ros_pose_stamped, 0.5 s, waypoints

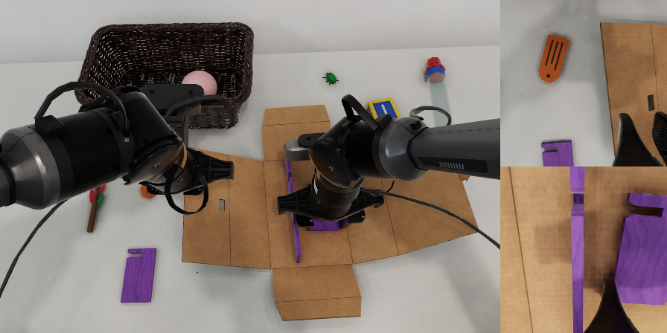R 261 -78 15, 1 -1 -100, 4 -100 1, 44. L 282 120 125, 31 -2 -95, -6 -100 0, 18. Camera 6 11 625, 50 4 -86, -1 -100 -5
right_pose: {position: {x: 0.2607, y: -0.0777, z: 0.0149}, orientation: {x: 1.000, y: 0.018, z: 0.004, w: 0.004}}
right_gripper: {position: 0.0438}
left_pose: {position: {x: 0.2816, y: 0.1195, z: 0.1247}, orientation: {x: 0.987, y: -0.032, z: 0.159, w: 0.005}}
left_gripper: {position: 0.0183}

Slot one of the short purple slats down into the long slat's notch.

right_pose: {position: {x: 0.2581, y: -0.0816, z: 0.0507}, orientation: {x: 1.000, y: 0.020, z: 0.002, w: 0.007}}
right_gripper: {position: 0.0383}
